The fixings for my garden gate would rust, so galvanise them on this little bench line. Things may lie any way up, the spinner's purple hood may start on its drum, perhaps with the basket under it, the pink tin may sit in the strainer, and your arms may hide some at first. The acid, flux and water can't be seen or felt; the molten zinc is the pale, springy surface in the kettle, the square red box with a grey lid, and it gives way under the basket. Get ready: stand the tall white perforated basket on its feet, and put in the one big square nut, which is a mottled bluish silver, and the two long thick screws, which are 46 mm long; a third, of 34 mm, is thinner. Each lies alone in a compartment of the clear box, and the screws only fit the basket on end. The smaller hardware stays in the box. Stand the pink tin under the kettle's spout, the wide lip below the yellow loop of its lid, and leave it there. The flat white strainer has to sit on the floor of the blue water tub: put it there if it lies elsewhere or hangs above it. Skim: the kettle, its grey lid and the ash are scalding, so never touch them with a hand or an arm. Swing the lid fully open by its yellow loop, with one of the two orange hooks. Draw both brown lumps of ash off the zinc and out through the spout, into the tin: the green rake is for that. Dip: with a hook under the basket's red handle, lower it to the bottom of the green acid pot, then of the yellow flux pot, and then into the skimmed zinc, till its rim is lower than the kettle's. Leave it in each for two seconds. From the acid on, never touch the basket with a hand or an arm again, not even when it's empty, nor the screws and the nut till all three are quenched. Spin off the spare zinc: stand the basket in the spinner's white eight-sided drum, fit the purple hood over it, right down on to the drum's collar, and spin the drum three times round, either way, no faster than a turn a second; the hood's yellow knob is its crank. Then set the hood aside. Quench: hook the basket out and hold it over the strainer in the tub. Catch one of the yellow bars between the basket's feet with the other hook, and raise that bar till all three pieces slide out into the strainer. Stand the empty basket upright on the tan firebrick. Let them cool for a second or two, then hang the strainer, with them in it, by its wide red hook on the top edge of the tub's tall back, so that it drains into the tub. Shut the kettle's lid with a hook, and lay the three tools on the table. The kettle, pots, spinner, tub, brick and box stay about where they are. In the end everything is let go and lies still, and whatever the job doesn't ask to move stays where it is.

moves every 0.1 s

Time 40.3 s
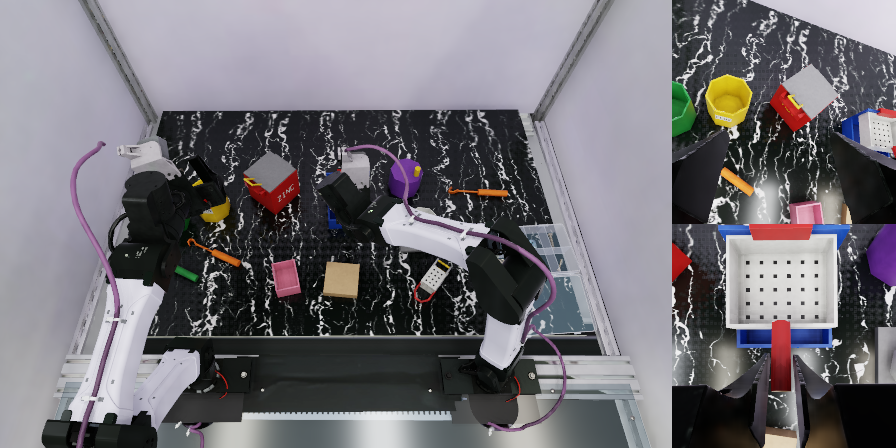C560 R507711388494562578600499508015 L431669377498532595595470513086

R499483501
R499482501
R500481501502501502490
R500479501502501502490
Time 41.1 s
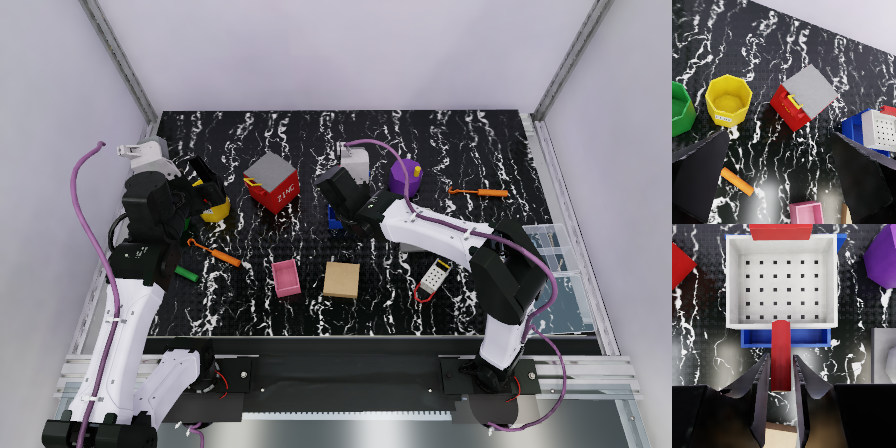C560 R507708388494563578600499508015 L431669377498532595595470513086

R502496499
R502496499
R502496499
R502496499
R502496499
R502499500
R502502501
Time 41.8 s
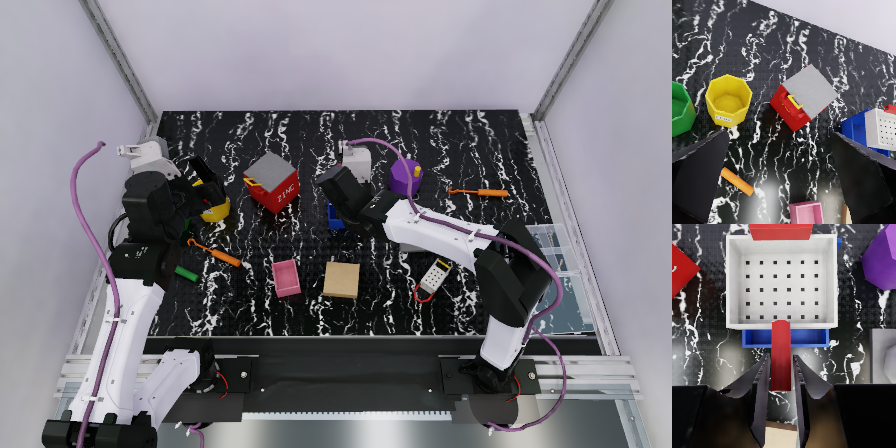C560 R507706388494562579600501508015 L431669377498532595595470513086

R502503501
R501503501
R500502501
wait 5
R501504492499500499490
R503507483498500498490
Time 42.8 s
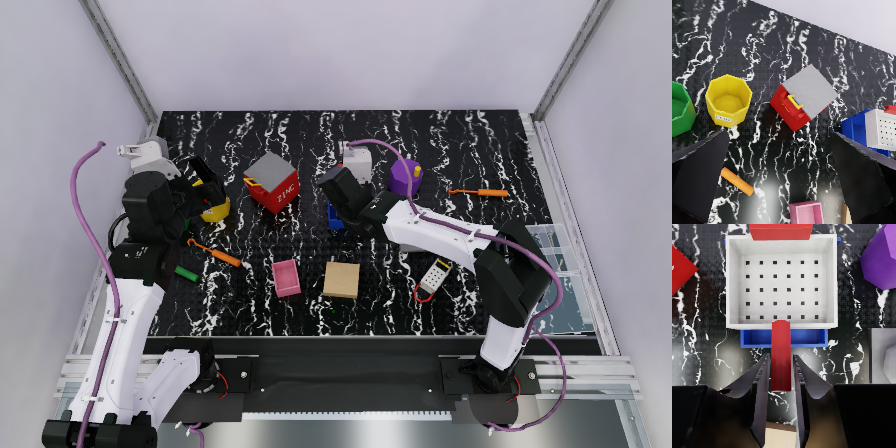C560 R508707388495562579600500507015 L431669377498532595595470513086

R506506477
R506502472
R515490469
R526483468
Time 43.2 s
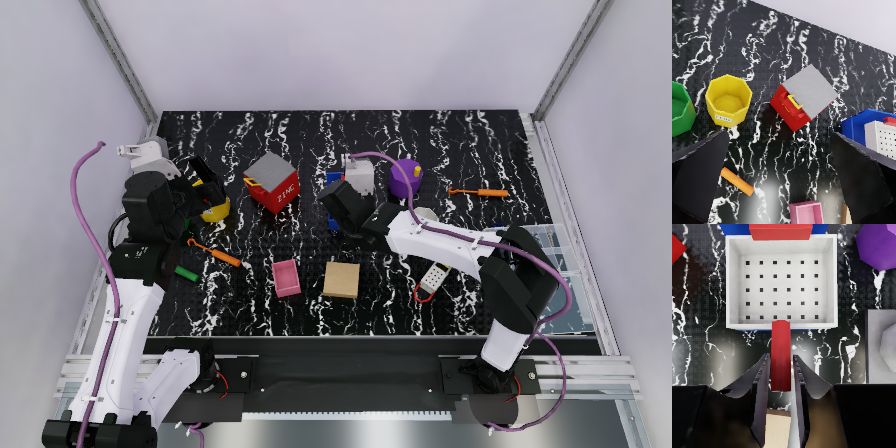C560 R510709381495562578600499507015 L431669377498532595595470513086

R530484471499499499490
R533488469497498499490
R533494467494497498490
R532502468493496497490
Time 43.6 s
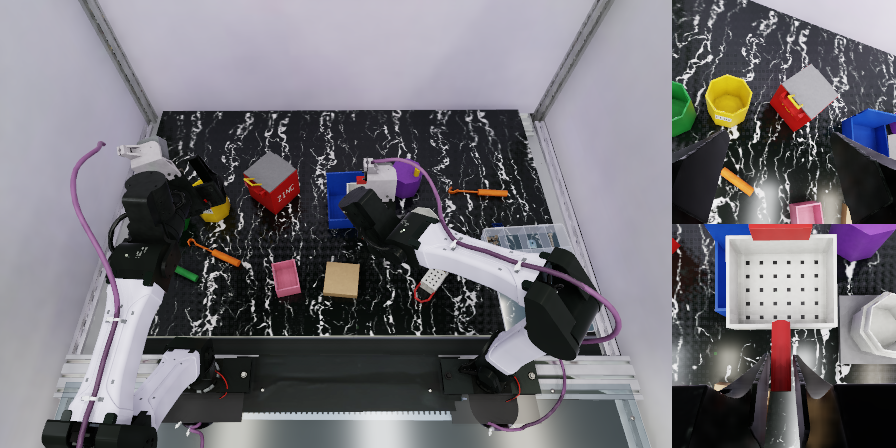C560 R519702374494560580600501506015 L431669377498532595595470513086

R511509485493496498490
R487515502494496500490
R470522517494496501490
R468520519495496501490
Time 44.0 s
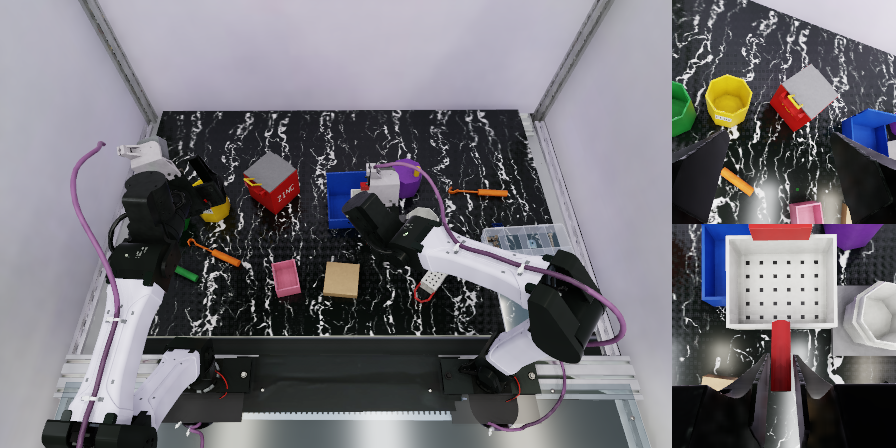C560 R519706374496563578600498507015 L431669377498532595595470513086

R467514520496496503490
R470508518497496504490
R473505516498497503490
R476508515497497502490
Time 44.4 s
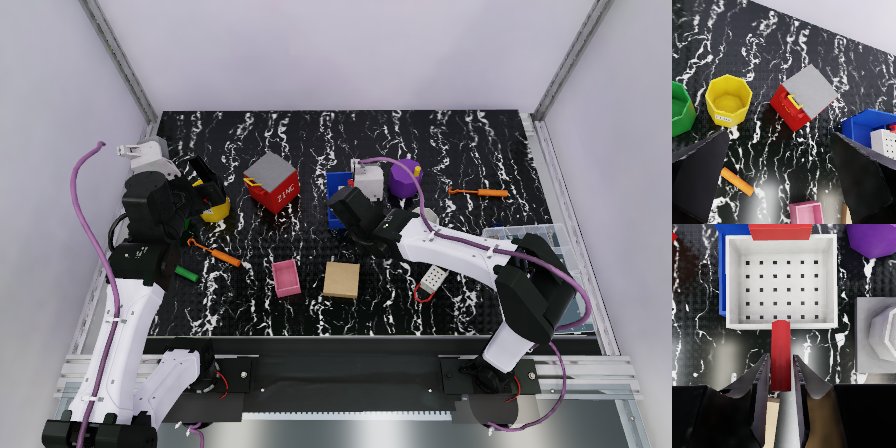C560 R513709379495563578600499507015 L431669377498532595595470513086

R480509513497497501490
R483507511497497502490
R485506511497497502490
R487505510498496502490
